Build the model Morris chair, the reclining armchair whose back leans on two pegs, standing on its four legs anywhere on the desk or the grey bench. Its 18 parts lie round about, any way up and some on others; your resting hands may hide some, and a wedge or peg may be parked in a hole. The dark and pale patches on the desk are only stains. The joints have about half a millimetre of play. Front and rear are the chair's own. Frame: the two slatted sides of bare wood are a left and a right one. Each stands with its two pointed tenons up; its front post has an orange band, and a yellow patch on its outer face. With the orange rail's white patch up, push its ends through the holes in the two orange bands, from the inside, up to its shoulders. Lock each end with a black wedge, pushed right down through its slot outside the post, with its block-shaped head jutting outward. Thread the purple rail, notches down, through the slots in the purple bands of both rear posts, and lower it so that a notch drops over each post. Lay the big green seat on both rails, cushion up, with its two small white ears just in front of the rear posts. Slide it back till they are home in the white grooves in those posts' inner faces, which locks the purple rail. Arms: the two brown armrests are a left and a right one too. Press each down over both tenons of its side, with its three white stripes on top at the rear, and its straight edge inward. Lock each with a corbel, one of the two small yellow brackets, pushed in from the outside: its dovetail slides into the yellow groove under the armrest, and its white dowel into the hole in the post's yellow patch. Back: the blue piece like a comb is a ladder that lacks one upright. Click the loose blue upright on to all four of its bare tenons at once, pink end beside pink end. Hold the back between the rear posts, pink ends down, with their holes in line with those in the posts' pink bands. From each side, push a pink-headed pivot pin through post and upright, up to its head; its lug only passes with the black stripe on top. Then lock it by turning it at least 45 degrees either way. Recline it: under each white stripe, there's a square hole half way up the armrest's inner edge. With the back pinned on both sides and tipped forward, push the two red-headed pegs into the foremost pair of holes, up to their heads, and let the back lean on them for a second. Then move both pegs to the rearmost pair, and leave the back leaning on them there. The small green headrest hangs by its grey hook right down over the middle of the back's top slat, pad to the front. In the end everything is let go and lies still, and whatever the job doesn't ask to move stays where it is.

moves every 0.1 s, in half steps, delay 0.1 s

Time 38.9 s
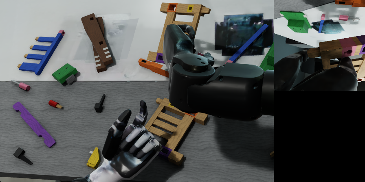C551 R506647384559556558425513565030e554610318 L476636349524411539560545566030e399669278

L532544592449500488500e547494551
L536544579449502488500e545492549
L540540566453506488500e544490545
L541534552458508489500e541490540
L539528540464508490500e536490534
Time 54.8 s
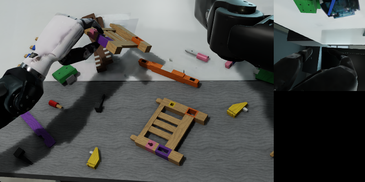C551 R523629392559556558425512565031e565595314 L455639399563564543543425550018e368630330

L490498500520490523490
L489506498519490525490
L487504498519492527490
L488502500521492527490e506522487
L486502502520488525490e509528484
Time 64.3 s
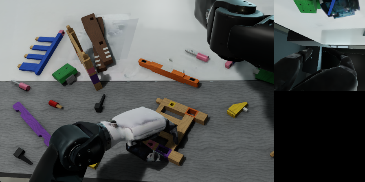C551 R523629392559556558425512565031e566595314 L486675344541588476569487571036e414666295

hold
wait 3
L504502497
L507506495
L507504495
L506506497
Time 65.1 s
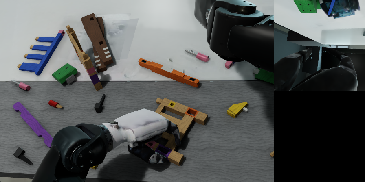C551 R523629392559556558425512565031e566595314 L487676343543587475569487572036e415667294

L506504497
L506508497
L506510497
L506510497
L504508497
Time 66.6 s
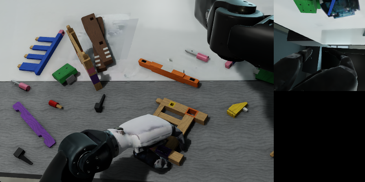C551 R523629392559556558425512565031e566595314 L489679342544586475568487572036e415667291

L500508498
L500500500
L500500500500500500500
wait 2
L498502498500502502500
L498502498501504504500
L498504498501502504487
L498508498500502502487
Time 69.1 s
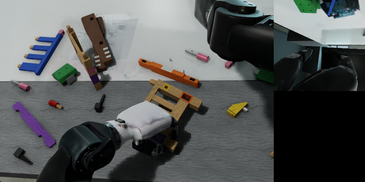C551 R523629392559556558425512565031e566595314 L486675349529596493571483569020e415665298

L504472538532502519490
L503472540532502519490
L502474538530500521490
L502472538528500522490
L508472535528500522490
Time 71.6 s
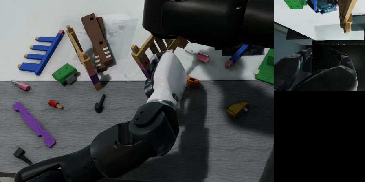C551 R500617396560557557426511566031e547588327 L480659383446558560574500567020e430651318

R439534498 L508494499
R447540497 L504496499
R462540500
R477538506
R485534507
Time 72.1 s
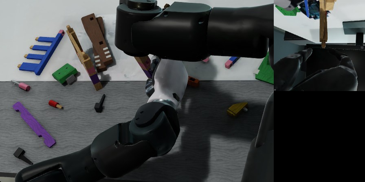C551 R489624396559556557426511566031e538591331 L481659383447559561575499567020e431651318

R489526504
R497518505
R501512508
R506510509
R510510509
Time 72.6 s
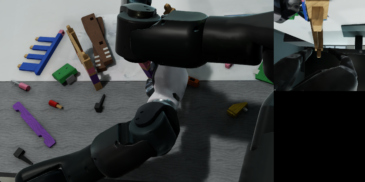C551 R488629397559557557425511566031e537594331 L481659383447559561575499566020e431651318

R510510509
R510510509500500498500
R507506505
R504502501
hold
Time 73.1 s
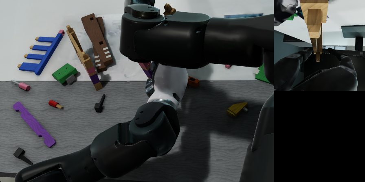C551 R489631399559557557425512566031e537595331 L481659383447559561575499566020e431651318

hold
R507508507
R512514510498500500500
R514514508
R511512506
R509510507498500502500
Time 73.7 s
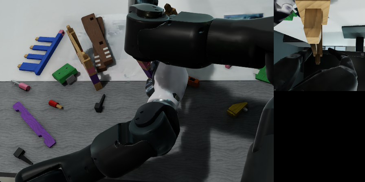C551 R491632401559557557425512566031e538596331 L481659383447559561575499566020e431651318

R509512507
R512510508
R512508508
R507506505
R505504503500500500466
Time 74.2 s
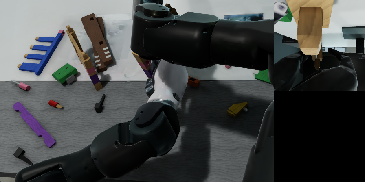C551 R493634402558558557425511565031e538597330 L481659383447559561575499566020e431651318

R502502500500500500466
R500502500500500500486
R500502500500500500486
R500502498500500500486
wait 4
L500500500500500498522
L500500500500500500522
L502500500500500500513
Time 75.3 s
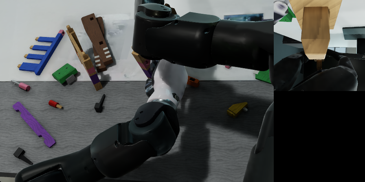C551 R493635402559558557425511566018e539598330 L481659383447559561575499567025e431651318

R500496502 L500502500498500500505
R498494502
R500496502
hold
L507492493
L516482485502500500500
L524474476
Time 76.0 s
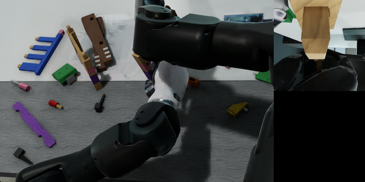C551 R493636402559558556425512565018e539598330 L482658382447559560575499567031e431651318

L528468473
R510502523500498502490 L519476482
R522504545502496502490 L509488494
R536508557502500502490 L500496500
R543508562501502504490 L498496500
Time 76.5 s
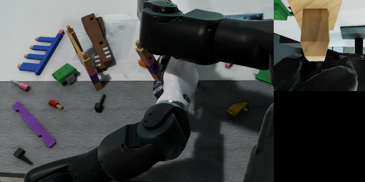C551 R495636408556558559423510564018e539598330 L486654378448560561575498566031e435650317

R532508547 L498496500
R545510527500496502490 L496498501
R551514514499484504490
R562516508499486504490
R584516494496488503490
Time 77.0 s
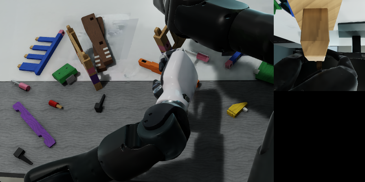C551 R504637417550559564418507557018e542598328 L486654378448559561575498566031e435650317

R579516476495480505490
R573512475497482505490
R573516465495484505490
R563522453491478508490
R547520464493484505490e544478470
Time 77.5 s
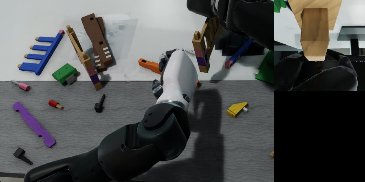C551 R518640411534563570409503541018e557597320 L486653378448559561575498566031e435650317

R518522460492488503490e529478479
R479520451491480506490
R470506467495482507490
R473512470495486505490
R472518466493486505490
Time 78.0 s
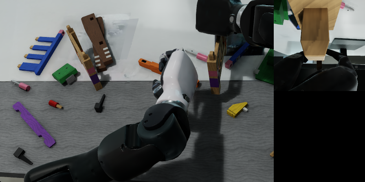C551 R518645402521568571404502527018e564594315 L486653378448559561575498566031e435650317

R466520465493486505490e502490500
R471520471495488505490e498486502
R483508485496494503490 L499502506495502497500
R492492499 L498506511490502491500
R497490505 L496510515488504490500e492502501
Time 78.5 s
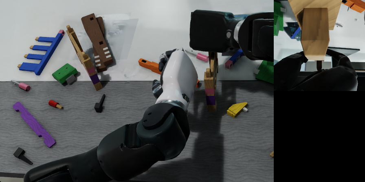C551 R513650395513572568402501518018e564593315 L486654378449561560575498566031e435650317

R498494502 L498508514490504488500
R498496500 L498510513487504486500
R498496500 L498512513485504484500
Re495482505 L497514519483504483500
Re495482507 L497516521481504481500e478490524
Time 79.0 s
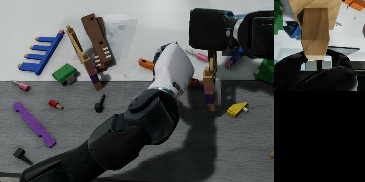C551 R513649395513572568402499519018e564593315 L486656381458572555578496563031e433650318

R498496502 L494516525478502479495e475486531
L494512534480502477495
L494512536478502475500
L493514532475500474500
L495512531475498474500
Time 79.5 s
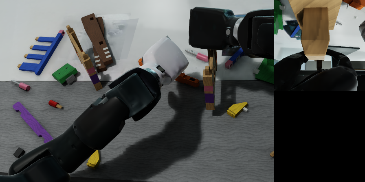C551 R513649395513572569402500518018e564591316 L486662386476589539579494561031e428648323

L495514531475498474500e477480530
L497512529475496474500e477478532
L490508536478492477500
Re497488505 L493508532476492476500
Re497486505 L497510527475492474500
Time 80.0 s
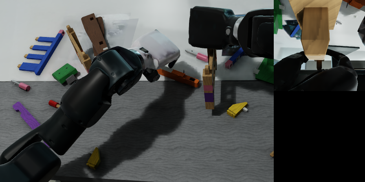C551 R513648395512572569402499519018e564590316 L486666392497598517576491564031e425645328

L497510527475492474500
L498510525473492474500
L497508527476488476500
L498508527476488476500e494478521
L499506520478488477500e494478521
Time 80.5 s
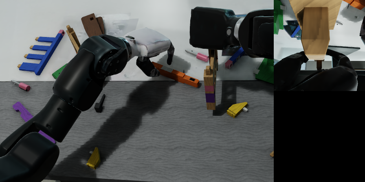C551 R513649395513572569402500519018e563589316 L486670397518598495569491572031e425642331

L492506524481488483500
L498500514488494490500
L500500512488492490500
L504500511485492484500
L502502514483490485500
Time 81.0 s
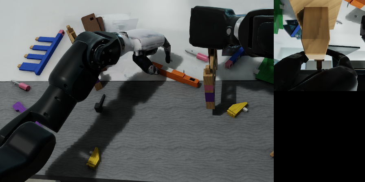C551 R513648395513571569402499519018e563589316 L485672400530594483562494578031e424638334

L502502514483490485500
L504498513485492486500
L504498511488492490500
L503496508495496493500
L505494503
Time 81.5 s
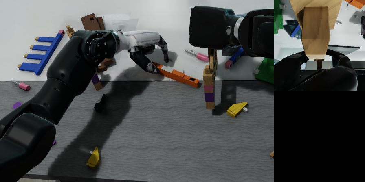C551 R513648395513571569402499519018e563589316 L485674403540588474556498583031e425635336

L504494501
L504494501
L504496501
L504496501
L502496502
hold
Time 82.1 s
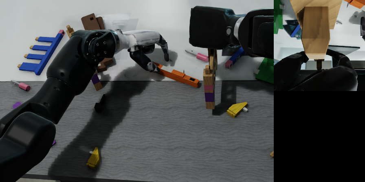C551 R513648395513571569402499519018e563589316 L485673403541587474556498583031e425635336

hold
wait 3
L505508495
L509514492
L510520490
L506520489
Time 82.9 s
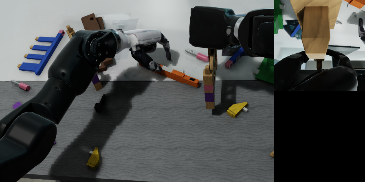C551 R513648395513571569402499519018e563589316 L487673403543587475556496583031e426635336

L504520489
L503522491
L505522493
L503522491
L501516492500502502471
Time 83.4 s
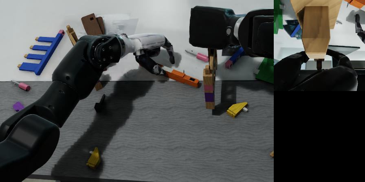C551 R513648395513571569402499519018e563589316 L488676402544586475556496583031e427635335

L497510494500502502471
L495508497500500502495
L496510499498500502495
L495510497498500502495
L496508499
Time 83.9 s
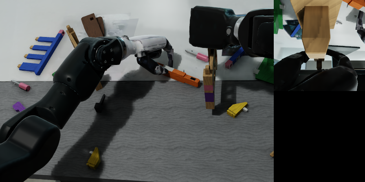C551 R513648395513571569402499519018e563589316 L489676401544586475556496582010e427636334

L498506498
L498506498
L498506498
L498506498
L498506498
L498506498
L498504498
L488486502500494502495
L478470504500488502495
L471468507500478498495
L464472512501472496495
L461478511501472496495
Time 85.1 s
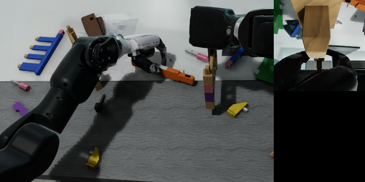C551 R513648395513571569402499519018e563589316 L484674401544587478547498588010e426639332

L463482508502472498495
L471482507502476498495
L479482506501480496495
L485484505501484496495
L489486504501486496495e523510482
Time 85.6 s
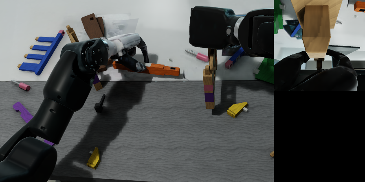C551 R513648395513571569402499519018e563589316 L475672403547588489527498596010e424644328

L494494503501488496495e533510478
L510500498501488492495
R472506505 L512498498501494494495
R451514508500498500490 L508490501
R452514506 L505486505
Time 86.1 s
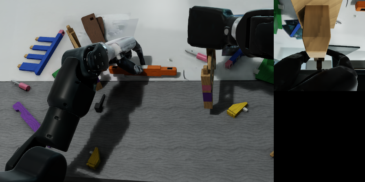C551 R511649396513571569402499519018e562589317 L473674403548587492518499598010e428647325

R458514505 L503486506e521496494
R465516506 L503486506e525496494
R468516505 L512486500
R468516501 L508490501
R482512501 L500494502
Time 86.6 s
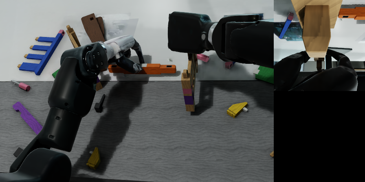C551 R501651397512571569401499517018e556592321 L473673404549587494517498599010e430647324

R490512502 L500496502
R492514501
R492518501 Le517498495
R490518500 Le517498495
R490518500 L504498499
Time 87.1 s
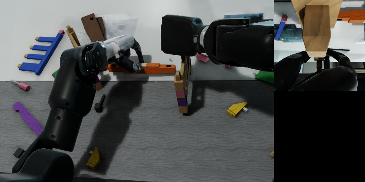C551 R498653398511571569401499517018e554594323 L473673404549587494517497599010e431646323

R492516499
R496512499
R502508500
R504506499
R504506499
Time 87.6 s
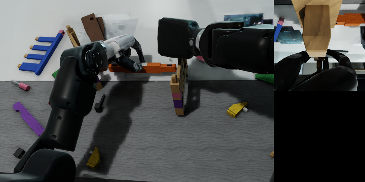C551 R496655398511571569401499517018e552595324 L473672404550587494517497599010e432646323

R504504499
R502504500
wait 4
R502504502500502500490 L504498499504500499495
R504510501 L506494499506500499495
R504512501 L508496499508502499495
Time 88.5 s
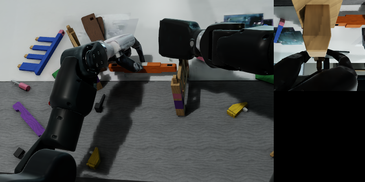C551 R497656398512572569402499518018e552596324 L473672404550587495517496598010e433646323

R500510500 L506498499508500499495
R498504500 L506502497506500499495
L505502495506500501495
L503504495
L502506498
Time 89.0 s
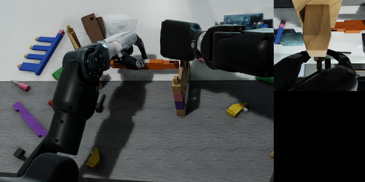C551 R497657399513572568402499519018e552597324 L475670404550587500518490598010e434647321

L498504498
L498504498
L498504498
L498504500
hold
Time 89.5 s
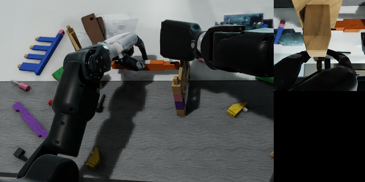C551 R497657399512572569402499519018e552597324 L475670404550587500518490598010e434648321

hold
L504504497
L509506494500502498495
L508504497
L508500499
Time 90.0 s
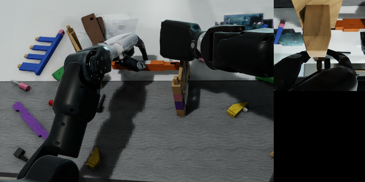C551 R497657399512572569402499519018e552597324 L475671404550587500518490598010e434648320

L510498500
L514498500
L510498498
L508494499
L508496499
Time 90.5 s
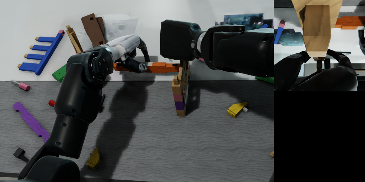C551 R497657399512572569402499519018e552597324 L476672404550587500518490598010e434648320

L508496499
L508496499
L508496499
L506496499
L506496499
L504496499
L504498499
L498500500
L492502499
L492502501
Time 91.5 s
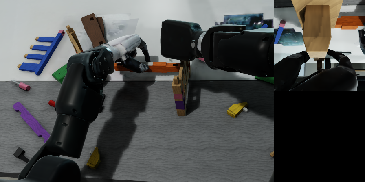C551 R497657399513572569402499519018e552597324 L477672404550587500518490598010e434648320

L490502502
L488504500
L490506500
L490506502
L490506502
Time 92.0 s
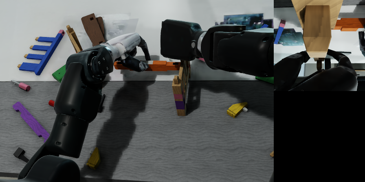C551 R497657399513572569402499519018e552597324 L477671404551586500519489598010e434648320

L488506502
L488506502
L492506501
L494504501
L496504501
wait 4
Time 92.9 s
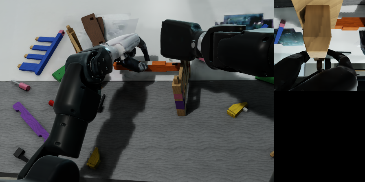C551 R497657399513572569402499519018e552597324 L476671404550586500519490598010e434648320

hold
L500496500
L498494498499502496494
L496494499499504494494
L492494501
L494496501
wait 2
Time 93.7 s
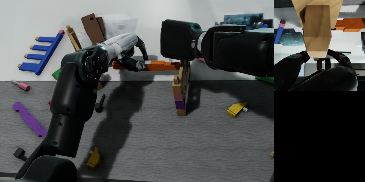C551 R497657399513572569402499519018e552597324 L476670404552585498520489597010e433648320

hold
hold
L502500502
L504500501500498502494
L503500504
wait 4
